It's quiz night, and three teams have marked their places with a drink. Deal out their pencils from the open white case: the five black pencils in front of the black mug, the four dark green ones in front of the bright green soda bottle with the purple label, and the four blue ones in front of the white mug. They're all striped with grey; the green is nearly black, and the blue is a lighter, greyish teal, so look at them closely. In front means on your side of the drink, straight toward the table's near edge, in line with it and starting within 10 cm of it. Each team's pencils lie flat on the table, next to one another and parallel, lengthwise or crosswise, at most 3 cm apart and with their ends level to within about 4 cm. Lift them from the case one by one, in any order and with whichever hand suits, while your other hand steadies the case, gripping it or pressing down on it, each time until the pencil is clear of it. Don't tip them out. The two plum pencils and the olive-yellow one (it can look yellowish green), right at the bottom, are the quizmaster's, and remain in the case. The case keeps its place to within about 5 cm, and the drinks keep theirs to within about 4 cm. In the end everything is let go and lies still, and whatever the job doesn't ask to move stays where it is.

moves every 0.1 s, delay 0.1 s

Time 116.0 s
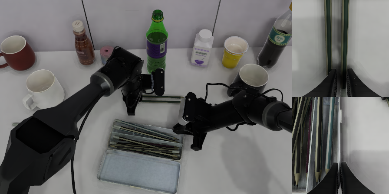C558 R519673337435575512519501598002 L489678365504598520498520402011

hold
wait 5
L499491498501500499500
L499481496503500498500
L498469493504501498500
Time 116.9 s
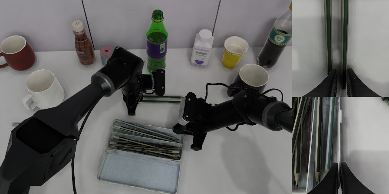C558 R519673337435575512519501598002 L489677364504598520498520402011

L498459492504502498500
L495465481503505503500
L491476468501509508500
L488489459498511513500
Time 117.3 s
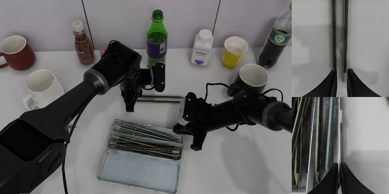C558 R519673337435575512519501598002 L489667361505597524495525403011

L488495460497511513500
L489497471498509510500
L490498476498507508500
L490499479499506507500
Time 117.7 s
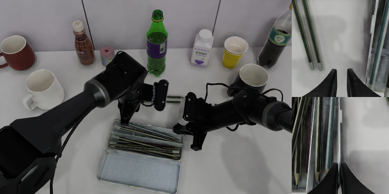C558 R519673337435575512519501598002 L487665351496597522483521404011

L491499480499506507500
L493499483499506506500
L494498487499505505500
L494500490499503503500
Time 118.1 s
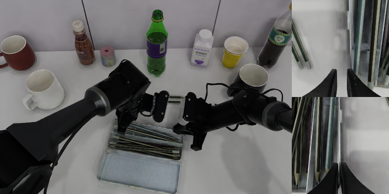C558 R519673337435575512519501598002 L485666344490597521475518405011

L494503492499502503500
L495505494499502502500
L496505495
L497505495500502502500
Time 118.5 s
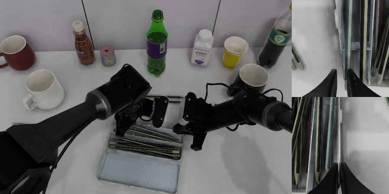C558 R519673337435575512519501598002 L484667342488597520473516405011

L498503497
L498500498
L498499499
L498499499
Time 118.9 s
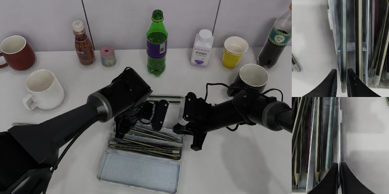C558 R519673337435575512519501598002 L483669341486597520472515405011

L498499499
L498499499
L499499499
L499498500
hold
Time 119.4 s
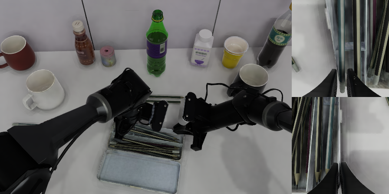C558 R519673337435575512519501598002 L483669341486597520471515405011

hold
hold
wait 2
L499503500
L499506501
